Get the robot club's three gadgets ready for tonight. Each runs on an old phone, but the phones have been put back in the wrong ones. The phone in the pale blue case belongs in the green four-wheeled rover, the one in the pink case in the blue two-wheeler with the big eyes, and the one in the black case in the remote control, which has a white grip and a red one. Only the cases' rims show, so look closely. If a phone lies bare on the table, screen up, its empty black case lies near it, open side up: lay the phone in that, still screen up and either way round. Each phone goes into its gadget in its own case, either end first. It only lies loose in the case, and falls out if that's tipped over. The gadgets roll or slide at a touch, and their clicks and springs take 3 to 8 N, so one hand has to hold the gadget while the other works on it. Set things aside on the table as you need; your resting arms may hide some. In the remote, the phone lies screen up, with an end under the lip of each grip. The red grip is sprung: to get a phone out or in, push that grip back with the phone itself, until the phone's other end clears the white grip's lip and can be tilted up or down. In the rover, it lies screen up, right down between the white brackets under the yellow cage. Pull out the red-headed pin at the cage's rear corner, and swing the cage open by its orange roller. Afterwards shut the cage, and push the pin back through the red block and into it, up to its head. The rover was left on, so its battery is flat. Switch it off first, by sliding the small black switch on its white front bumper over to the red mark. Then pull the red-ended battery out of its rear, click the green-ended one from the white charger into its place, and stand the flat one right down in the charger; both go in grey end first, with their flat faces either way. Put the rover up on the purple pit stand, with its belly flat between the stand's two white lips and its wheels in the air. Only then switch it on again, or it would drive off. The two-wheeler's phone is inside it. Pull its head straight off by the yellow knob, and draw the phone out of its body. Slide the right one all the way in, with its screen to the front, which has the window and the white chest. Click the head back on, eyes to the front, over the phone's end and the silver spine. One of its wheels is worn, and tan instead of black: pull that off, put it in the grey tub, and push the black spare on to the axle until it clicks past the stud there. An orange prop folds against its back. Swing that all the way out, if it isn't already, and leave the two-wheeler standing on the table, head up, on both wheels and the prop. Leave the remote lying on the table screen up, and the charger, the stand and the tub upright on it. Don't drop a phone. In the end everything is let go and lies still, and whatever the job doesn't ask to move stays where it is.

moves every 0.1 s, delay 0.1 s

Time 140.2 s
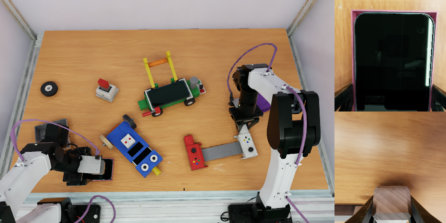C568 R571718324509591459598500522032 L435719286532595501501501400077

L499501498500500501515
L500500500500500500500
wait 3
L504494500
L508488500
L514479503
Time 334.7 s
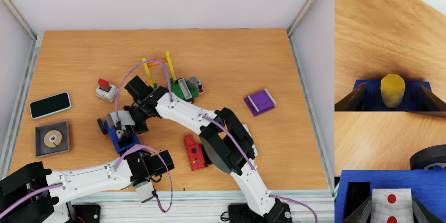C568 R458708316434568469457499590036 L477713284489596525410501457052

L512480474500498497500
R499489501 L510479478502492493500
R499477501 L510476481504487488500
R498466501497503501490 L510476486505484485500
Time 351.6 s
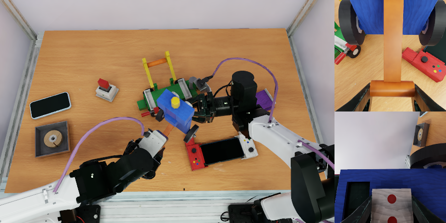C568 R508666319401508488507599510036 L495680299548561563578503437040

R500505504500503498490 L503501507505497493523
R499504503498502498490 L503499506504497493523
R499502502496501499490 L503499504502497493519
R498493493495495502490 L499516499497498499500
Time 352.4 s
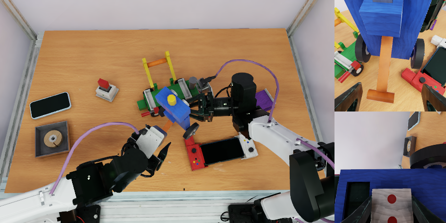C568 R509671323401513498513599509036 L496675302551550569580502440062

R498486490500493504490 L497523494494500504500
R498487492501494504490 L498512495496501502500
R499489495503496503490 L499504497
R499490498504498502490 L500502498
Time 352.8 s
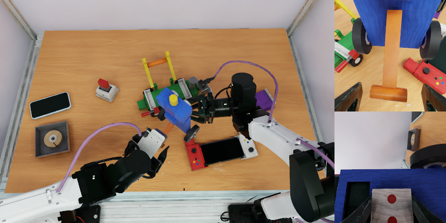C568 R509669321401510492510599506036 L496679301551554567580501440062

R499493500504499501490 L499502498
R499494501504500501490
R499496501503500500490
L494493493
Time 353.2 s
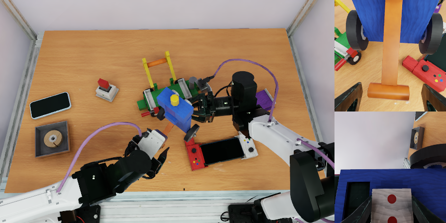C568 R509667321401509491509599509036 L496680300550555567579501439062

L489487486
R500502500 L483481482
R500504500 L478475482500500500500
R500504500 L471476495500499502500
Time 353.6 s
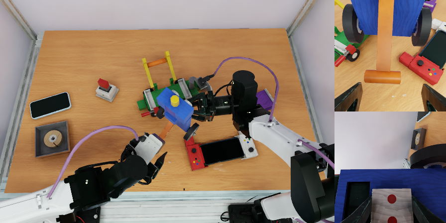C568 R509667321401509491508599511036 L492675295553555564577500437062

R500504500 L467476506499500504500
R500503501 L464481516498502505500
R500502501 L461486522498505506500
R500502501 L472493514498507506500
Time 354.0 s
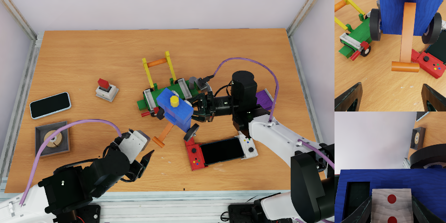C568 R509667321401510491509599510036 L481671299549558565580500440062

L476500510498510507505
L477502509498513506505
L471503515498513506500
L475500513500511504500
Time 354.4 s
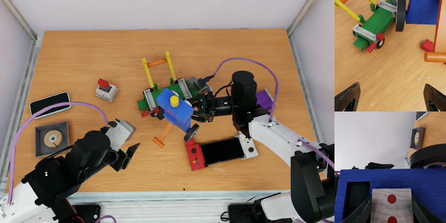C568 R509667321401510491509599510036 L470674305546565561579502438066

R495508493502503498490 L479503509499514504500
R489515485505505496490 L479505509499515504500
R487518480506505495490 L477506512499514504500
R486522477507506494490 L474507515499514505506
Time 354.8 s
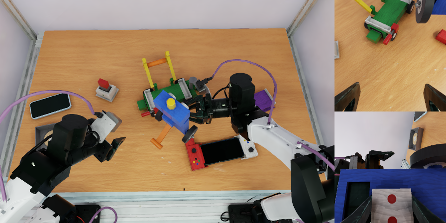C568 R505670316401514493513599511036 L458679310546570555575502434067

R486522480509508494490 L477506514499516504506
R488522484509509494490 L479502514500515503500
R487522483510509494490 L477502516501515503500
R487521485511509494490 L476502516501516503500
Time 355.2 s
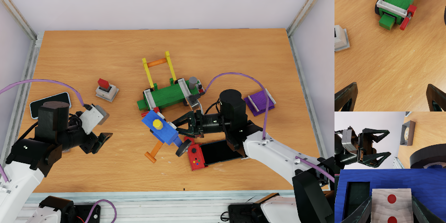C568 R500677307402521497521597515036 L448684315546575547571502429072

R488518487512509495490 L476502516501515503500
R487518487512509495490 L474503517501514503505
R487517487513510496490 L474504517501515503505
R488514490513510497490 L475503516501513503500
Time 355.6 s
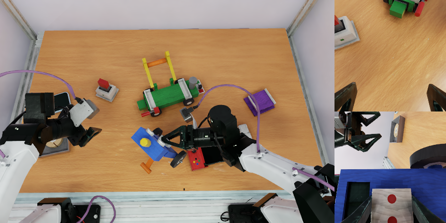C568 R495685299405530502530594519036 L438688321545579541566502425076

R489512491513510498490 L473504517501513503500
R489508494513510498490 L472505517500513503500
R490504498514510500490 L473504517500512503500
R493500502512508502490 L471506517500512503506
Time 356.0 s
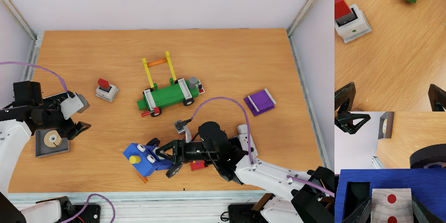C568 R492691293407537506538590523036 L428692327544583535560503420077

R497497507511508504490 L470507516499512503506
R499495511510507505490 L472506515499511503500
R498495510509505505490 L469507517499510503500
R498496508507504505490 L468509515498510503500
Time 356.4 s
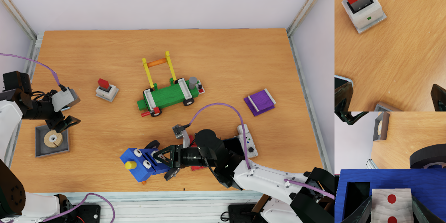C568 R492692293408538511539588525036 L418695333543585530554503416082

R498498507506503505490 L469508514498509504500
R499500506506503505490 L466510514497509505506
R499502506505502505490 L465511513496510505506
R499502506505502505490 L466510512496509505500
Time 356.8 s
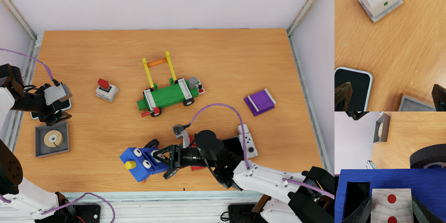C568 R492693294408537512539588526036 L409698339542587527549504413087

R498501506505502505490 L463513512495508505500
R499500505506502505490 L464514509494508506500
R499500505506502505490 L466512509494508505500
R499500505505502505490 L469511507495508505505
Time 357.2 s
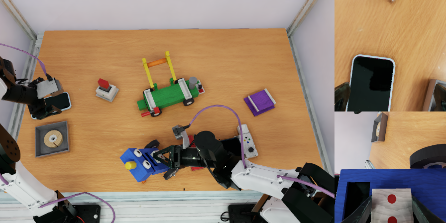C568 R492695294408537512539588526036 L398703346538590523544504410087

R499500505505502505490 L474509503495507503505
R499499505505502505490 L479507500495506503500
R499498505505502505490 L482505499495505502500
R499497505505502505490 L485504497495504501500
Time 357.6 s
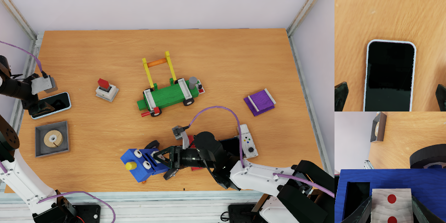C568 R491696294408537512539588526036 L391706349535592519539504408092

R499497505505502505490 L487503497495504501500
R500497505505502505490 L488503496496503500500
R500498504505502505490 L491503495496503500500
R500501504505502504490 L494502493496502500500
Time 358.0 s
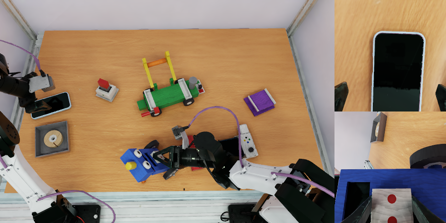C568 R491696294408537512539588526036 L388707351534592517537503407092

R500503504505502504490 L496501493496502499500
R500504504505502504490 L497500493497501499500
R501503504504502504490 L497499493497501499500
R501502503504502503490 L497500493
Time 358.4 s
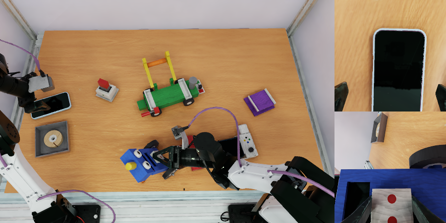C568 R491697294407535513537589528036 L388707350534593516536502407092

R502502503503502503490 L497500494
R502502503503503503490 L498500496
R502502503503503503490 L500500497
R502501503503502502490
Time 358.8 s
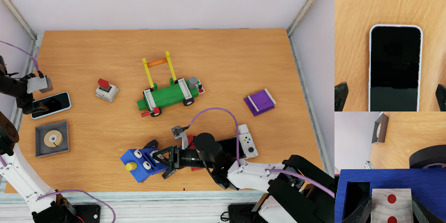C568 R491697294407533513536589529036 L387707349535593513536500407092

R501501503502502501490
R501501503
R501501503
R501501502
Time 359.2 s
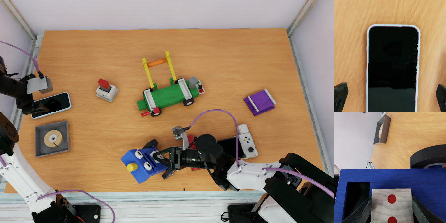C568 R491697294406532514535589530036 L387707348535593513536500407092

R501502502
R501502502
R501502501
R501502501
R501502501
R501502501
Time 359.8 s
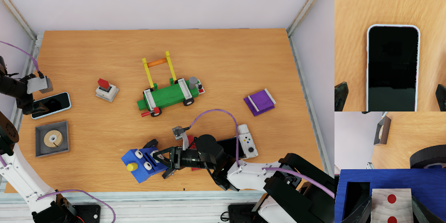C568 R491697295406532515535589530036 L387707348535593513536500407092

hold
hold
R501501500500500500540 L501505501
R501501500500500500540 L502510501
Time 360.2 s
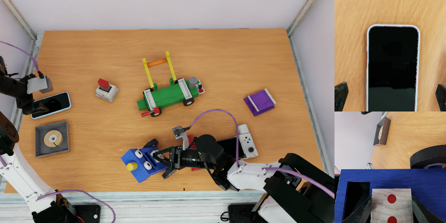C568 R491696295406531516534589531059 L387707349535593513536500407092

R501502499499500499531 L502514501
R502507497497499498500 L504519500500501500500
R502508497496499497500 L504520499
R502508496496499497500 L504521499
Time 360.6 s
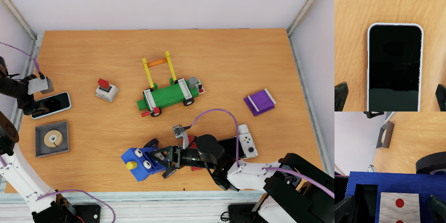C568 R490695296406529517533589532075 L387709349534593514536501407092

R502508496496499497500 L504520500
R502507497497500497500 L504520499
R515501496498500498500 L504519499
R527494494 L504519499
